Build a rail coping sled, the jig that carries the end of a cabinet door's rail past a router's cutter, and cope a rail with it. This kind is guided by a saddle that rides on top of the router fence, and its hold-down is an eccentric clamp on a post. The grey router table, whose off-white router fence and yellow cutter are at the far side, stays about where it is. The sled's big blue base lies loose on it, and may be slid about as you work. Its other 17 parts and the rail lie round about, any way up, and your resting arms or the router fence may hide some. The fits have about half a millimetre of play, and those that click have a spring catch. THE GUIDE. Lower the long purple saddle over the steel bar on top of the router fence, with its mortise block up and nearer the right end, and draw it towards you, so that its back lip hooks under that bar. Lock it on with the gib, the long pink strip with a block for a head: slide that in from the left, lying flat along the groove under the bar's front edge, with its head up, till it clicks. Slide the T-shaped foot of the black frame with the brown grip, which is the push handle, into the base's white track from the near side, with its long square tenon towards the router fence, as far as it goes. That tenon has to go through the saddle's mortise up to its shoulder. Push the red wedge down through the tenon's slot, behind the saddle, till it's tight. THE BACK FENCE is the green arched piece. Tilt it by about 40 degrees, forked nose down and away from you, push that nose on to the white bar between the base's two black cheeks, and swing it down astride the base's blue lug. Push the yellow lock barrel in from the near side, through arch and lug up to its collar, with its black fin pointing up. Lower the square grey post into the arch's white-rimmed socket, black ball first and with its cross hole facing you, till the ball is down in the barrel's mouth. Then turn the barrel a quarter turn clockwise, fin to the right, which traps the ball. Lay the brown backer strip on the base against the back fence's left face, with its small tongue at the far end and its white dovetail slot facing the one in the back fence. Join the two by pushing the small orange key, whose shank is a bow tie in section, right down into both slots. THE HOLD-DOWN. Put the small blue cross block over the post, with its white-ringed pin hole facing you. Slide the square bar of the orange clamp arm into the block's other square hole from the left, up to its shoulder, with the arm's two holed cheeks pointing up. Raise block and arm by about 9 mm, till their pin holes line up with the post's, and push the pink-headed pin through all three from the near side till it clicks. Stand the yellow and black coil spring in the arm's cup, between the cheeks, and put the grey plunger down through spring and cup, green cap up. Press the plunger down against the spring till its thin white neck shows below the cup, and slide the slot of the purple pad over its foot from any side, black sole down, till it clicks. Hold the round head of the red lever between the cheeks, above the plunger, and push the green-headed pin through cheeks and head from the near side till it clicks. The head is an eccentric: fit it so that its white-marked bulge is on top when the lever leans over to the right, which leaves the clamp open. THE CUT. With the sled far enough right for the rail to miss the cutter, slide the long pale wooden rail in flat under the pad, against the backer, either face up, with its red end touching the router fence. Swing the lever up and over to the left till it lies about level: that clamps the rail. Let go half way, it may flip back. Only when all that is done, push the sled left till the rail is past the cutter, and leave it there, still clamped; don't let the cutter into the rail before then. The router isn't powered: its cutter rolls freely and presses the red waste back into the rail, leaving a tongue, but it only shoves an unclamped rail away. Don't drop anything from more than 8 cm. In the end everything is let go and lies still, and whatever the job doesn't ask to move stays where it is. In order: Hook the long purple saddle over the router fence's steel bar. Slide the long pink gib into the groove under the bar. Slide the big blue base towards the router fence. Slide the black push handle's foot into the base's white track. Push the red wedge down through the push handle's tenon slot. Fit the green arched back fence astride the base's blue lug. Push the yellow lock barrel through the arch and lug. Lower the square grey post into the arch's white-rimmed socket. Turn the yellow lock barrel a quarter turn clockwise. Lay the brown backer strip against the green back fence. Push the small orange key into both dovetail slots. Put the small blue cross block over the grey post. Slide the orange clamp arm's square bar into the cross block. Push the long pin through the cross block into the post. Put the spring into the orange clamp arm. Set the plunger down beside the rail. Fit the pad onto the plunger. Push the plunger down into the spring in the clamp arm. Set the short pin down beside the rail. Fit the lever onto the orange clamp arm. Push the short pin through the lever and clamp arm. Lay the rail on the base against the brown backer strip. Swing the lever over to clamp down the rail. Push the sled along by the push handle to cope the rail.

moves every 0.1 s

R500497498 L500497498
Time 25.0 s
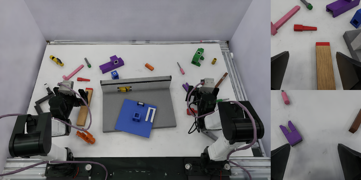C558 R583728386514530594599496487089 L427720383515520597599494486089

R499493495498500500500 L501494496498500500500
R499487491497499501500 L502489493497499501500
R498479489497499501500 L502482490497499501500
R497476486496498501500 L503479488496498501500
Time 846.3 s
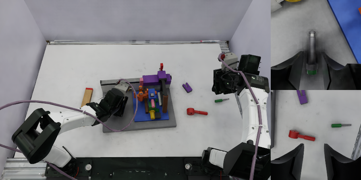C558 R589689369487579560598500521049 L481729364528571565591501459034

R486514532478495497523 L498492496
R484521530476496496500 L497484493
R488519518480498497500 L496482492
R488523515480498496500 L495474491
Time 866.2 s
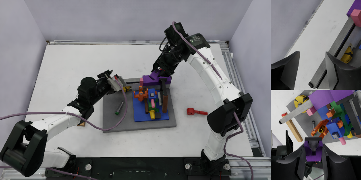C558 R521678381469588536575546453028 L478691386561514578555563446049

R462509539513516509490 L524484499514507497500
R470510534511513507490 L520485499512505497500
R468508535512513508490 L519487499511505497500
R468510538512513508490 L518486499511505497500
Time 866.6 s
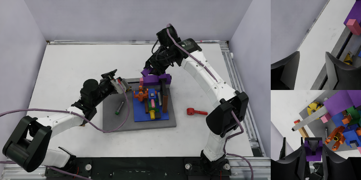C558 R513681387468583545567554449028 L483689386564507576554567448049

R474512533510511506490 L516487499510504497500
R472513532510510506490 L515490502508503498500
R474517532509509505490 L514491505506502498500
R478519530507508504490 L512491506505502498500
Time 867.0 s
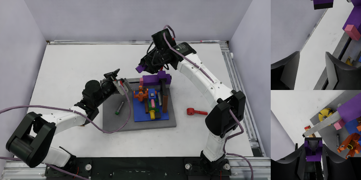C558 R508681392467578554561561449028 L486690386566505575552568449049

R478521529506507504490 L512490506504501498500
R480521527506507503490 L511484506505501498500
R481521525506507503490 L511480507506501497500
R483519521505505502490 L510480507506501497500
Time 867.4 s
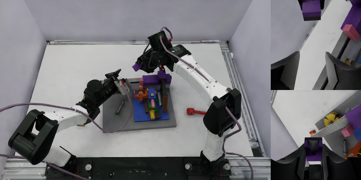C558 R505683395467575557557564449028 L487691387567506574552568449049

R485518520504505501490 L509483505505501497500
R486518520504504501490 L508484504505501497500
R487519519504504501490 L508483504505501497500
R486519519504504501490 L508483504505501497500
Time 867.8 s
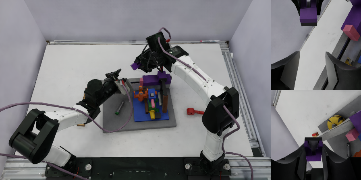C558 R503684398467573560555567449028 L487691387567506574552568449049

R486520518504504500490 L508483504505501497500
R487519517503504500490 L508483504505501497500
R489519515503503500490 L508483504505501497500
R490517513502503500490 L507484503505501497500
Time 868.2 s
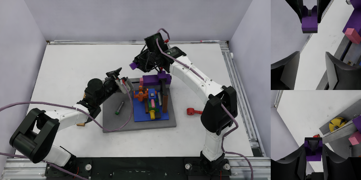C558 R502686399467572561554567450028 L488689388567503574552569450049

R491516512502503500490 L504489501504500498500
R492515511502503500490 L502495500
R492515511502502499490
R492516511
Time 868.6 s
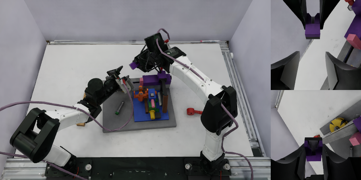C558 R502686400467572562554568450028 L489687388568500574553569451049

R492516511
R492515511
R492515511
R492515511
R492515511
R492515511
R492514509
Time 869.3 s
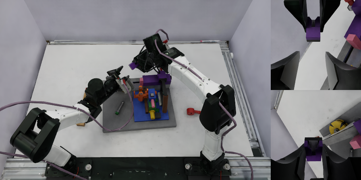C558 R501688401468572562554567450028 L489687388568500574553570451049

R494508506
R498502503
R500498503
R500498502
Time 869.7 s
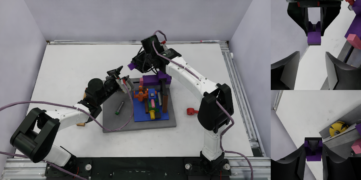C558 R500690402469572563554567450028 L489687388567500574553570452049

hold
hold
L505501505
L510502509500501499500
L510502509
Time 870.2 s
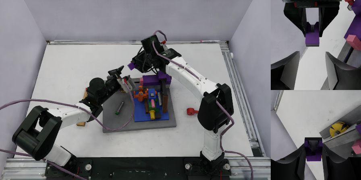C558 R500690402469571563554568450028 L491688390568501574553569451049

L510499510
L509496508
L509493509502500497500
L506494506
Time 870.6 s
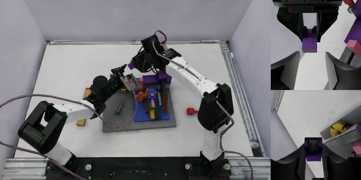C558 R499689402469571563554568450028 L494689392568500573553570451049

L505496506
L505495506
L507494508
L505496505
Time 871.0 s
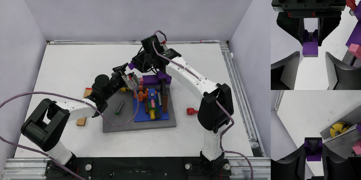C558 R500690402469571563554568450028 L495688394568499573553570452049

L504497505
L504498504
L503497504
L502498502
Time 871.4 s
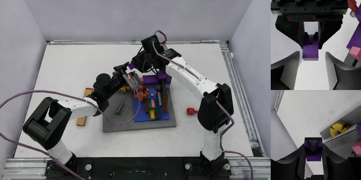C558 R500690402469571563554568450028 L496688395568499573553570452049

L501498501
L500498501
L501498501
L501498501
L501498501
L501498501
L500497501
L500498500
hold
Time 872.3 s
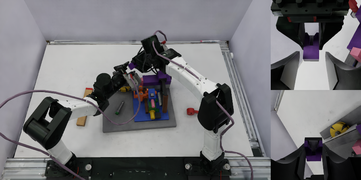C558 R500690402469571563554568450028 L496688395568499574553570452049

L500499500499500499460
L500499500499500499460
L500499500500500499462
L500500500499501499474
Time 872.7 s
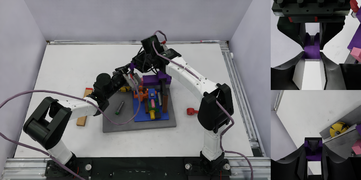C558 R500690402469571563554568450028 L496688395567499574554570452027

L500500499499501499474
L500500499499501499474
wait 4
R500499500500500501514
R500499500500500501514
R500499500500500501513
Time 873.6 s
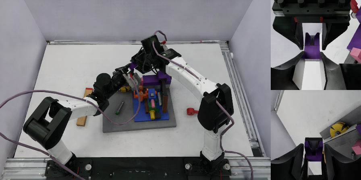C558 R500690402469571563554568450040 L496688395568499574554569452027

hold
hold
hold
hold
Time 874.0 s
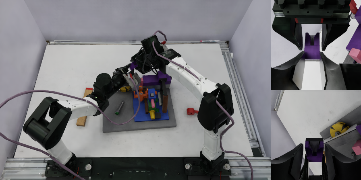C558 R500690402469571563554568450040 L496688395568499573554568451027

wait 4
L492500497498498502490
L485500494495496502490
L473501489490492502490
L461501484486489502490
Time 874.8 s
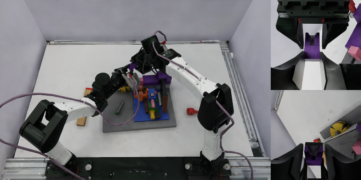C558 R499690402468571563554568450040 L495686393568501574554567449027

R503493494 L451507482481486502490
R505488489 L445514483477483502490
R508490488 L452519489479484502490
R510490486 L449523489478482502490
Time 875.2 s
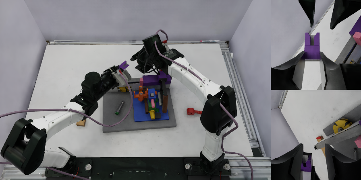C558 R500685400466569564552571452040 L483682388560510580560561447027

R511492485498501497500 L451529485476483502490
R510497487497502497500 L458528486478485502490
R509498487497502496500 L455523484478484501490
R509499487497501496500 L454521482478484500490
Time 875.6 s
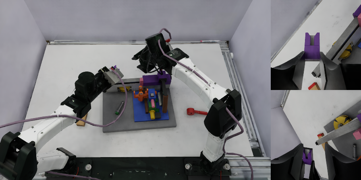C558 R502680397466568565552571452040 L472686384550525583565552445027

R507502489497501496500 L460519485480486500490
R505504491498500495500 L457512485481484498490
R504506492498498494500 L457508484481484497490
R503509494498498494500 L463507486484486497490
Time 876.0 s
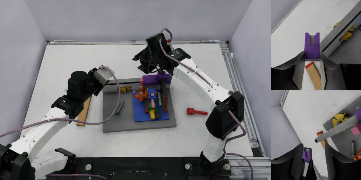C558 R502679395466569564552570452040 L460688380539538584573543447027

R502511494498495491500 L461507483483485497490
R500511493499491488500 L460508481481484496490
R499510494500492489500 L466508484484486497490
R496510494501487486500 L463507482483485495490
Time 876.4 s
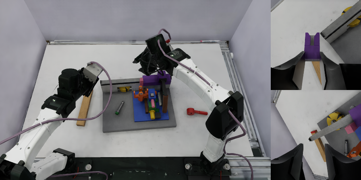C558 R503681393467571562559567454040 L450689376529547583581534452027

R494510494501484484500 L462508479482485495490
R493512494502480482513 L457508477480484493490
R491517493501477480513 L457506476481484493490
R491523491500476478509 L463507475481486492490
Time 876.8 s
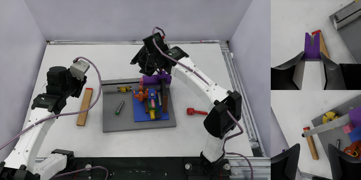C558 R501681391466573559573560468053 L436689372518558579589524462027

R491523490500475478500 L468509474482487492490
R491522489501474478500 L472508476483488492490
R492521489501474479500 L475509478484489492490
R492520490501474480500 L478508480485490492490
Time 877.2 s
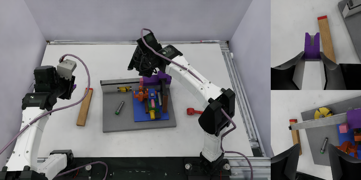C558 R499684387466577554587547487053 L426689367512566574595515472027

R492520490501473480500 L480509482486491492490
R492521490500473480500 L484509484487492493490
R492521489500473480500 L486508485488493493490
R493521489500473480500 L490507487490494494490
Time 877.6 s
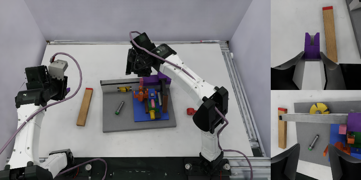C558 R496687385466581548594533509053 L420690364509572569597508479027

R494521488500473481500 L492506489491495495490
R494521488501472481500 L494506490492496495490
R494520488501472482500 L495505492493496495490
R494520489501472482500 L496504493494497496490
